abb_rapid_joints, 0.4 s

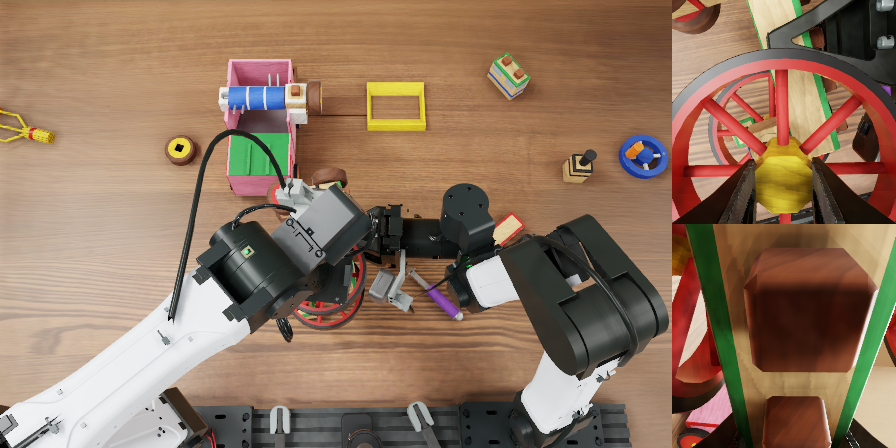R joints 23 108 27 70 -63 -101, 263 20 128, 8 99 -10, 1 10 99, 31. L joints -50 77 70 -65 -5 -40, 198 45 201, 27 -18 -95, -16 -98 14, 28. Camera 20 23 905, 32 0 -95, -2 -100 -1
T_ROB_R: MoveAbsJ [23.4,108.4,26.7,69.6,-62.6,-100.8], vmax, fine, tool0;
T_ROB_R: g_MoveTo 31.3;
T_ROB_L: MoveAbsJ [-49.7,77.0,70.2,-65.3,-4.8,-39.9], vmax, fine, tool0;
T_ROB_L: g_MoveTo 27.7;

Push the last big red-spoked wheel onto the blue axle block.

T_ROB_R: g_MoveTo 0.0;
T_ROB_L: MoveAbsJ [-49.7,77.2,67.5,-64.7,-4.9,-39.9], vmax, fine, tool0;
T_ROB_L: g_MoveTo 0.0;
